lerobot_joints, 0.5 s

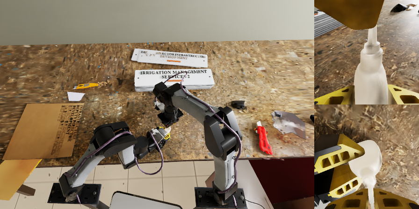R joints 36 113 92 -69 0 1, 302 -92 103, 0 -1 -100, 58 -82 0, 5. L joints -57 137 42 88 -11 6, 294 -78 33, 69 -71 -12, -72 -68 -12, 28. Camera -146 -37 914, 57 1 -82, 3 -100 1
{"right_j1.pos": 35.8, "right_j2.pos": 113.3, "right_j3.pos": 92.1, "right_j4.pos": -69.1, "right_j5.pos": 0.0, "right_j6.pos": 0.5, "right_grip.pos": 5, "left_j1.pos": -56.5, "left_j2.pos": 137.0, "left_j3.pos": 42.0, "left_j4.pos": 87.8, "left_j5.pos": -10.5, "left_j6.pos": 5.8, "left_grip.pos": 29}

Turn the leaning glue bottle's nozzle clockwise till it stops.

{"right_j1.pos": 35.5, "right_j2.pos": 114.6, "right_j3.pos": 91.8, "right_j4.pos": -69.5, "right_j5.pos": -0.2, "right_j6.pos": 62.7, "right_grip.pos": 0, "left_j1.pos": -56.5, "left_j2.pos": 137.0, "left_j3.pos": 42.0, "left_j4.pos": 87.7, "left_j5.pos": -10.5, "left_j6.pos": 5.8, "left_grip.pos": 21}
